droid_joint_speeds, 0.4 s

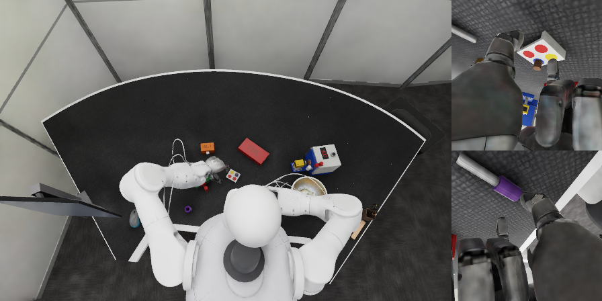R joints 76 -42 -16 114 -129 12 3, 251 16 59, -4 9 -99, -42 -90 -6, 35, tips -53 -75 197, -50 -117 197, -28 -79 95, -8 -80 88, 11 -86 81. L joints 109 -33 -59 95 -78 -26 -6, 417 92 49, -10 -22 -97, 91 -41 1, 46, tips -53 72 192, -52 128 193, -26 85 90, -5 87 85, 13 92 75. Camera 33 53 1293, 40 2 -92, 6 -100 0

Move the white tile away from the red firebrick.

[0.00, 0.00, 0.00, 0.00, 0.00, 0.00, 0.00, 0.62, 0.000, 0.000, 0.000, 0.000, 0.000, 0.000, 0.000, 0.000, 0.000, 0.000, 0.000, 0.000, 0.000, 0.000, 0.000, -0.25, 0.18, 0.30, -0.34, 0.04, 0.19, 0.09, 0.50, 0.000, 0.000, 0.000, 0.000, 0.000, 0.000, 0.000, 0.000, 0.000, 0.000, 0.000, 0.000, 0.000, 0.000, 0.000]
